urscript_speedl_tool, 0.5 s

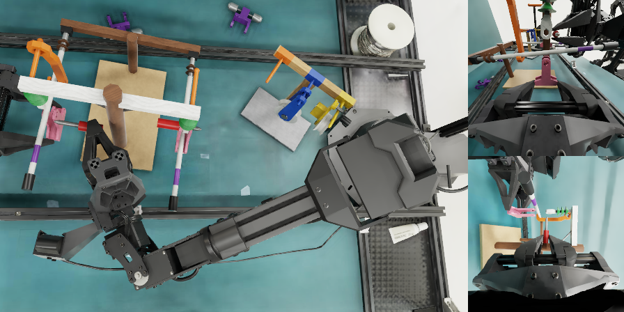R -68 592 160, -42 10 90, -2 -100 10, 12. L -150 687 200, 99 9 -10, -10 -1 -99, 53. Camera 758, 22 95 22, 98 -22 0

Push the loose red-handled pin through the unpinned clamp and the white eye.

speedl(in_tool([-0.011, 0.005, 0.032, 0.03, -0.01, -0.03]), a=5) # right
rq_move(255) # right
speedl(in_tool([0.019, 0.001, -0.002, 0.00, 0.00, 0.00]), a=5) # left
rq_move(125) # left
